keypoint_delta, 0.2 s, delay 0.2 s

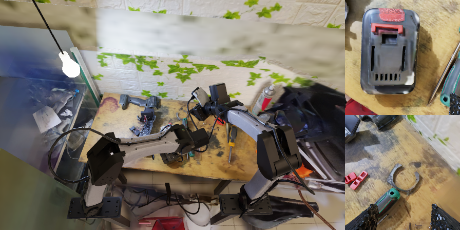R 114 802 542, -51 73 47, 69 2 72, 49. L 17 838 353, -12 93 33, 89 -4 45, 93. Camera 938, 1 84 54, 100 -1 0

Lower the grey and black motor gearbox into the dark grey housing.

R500499502495500496501500503 L496508503487500511479489507
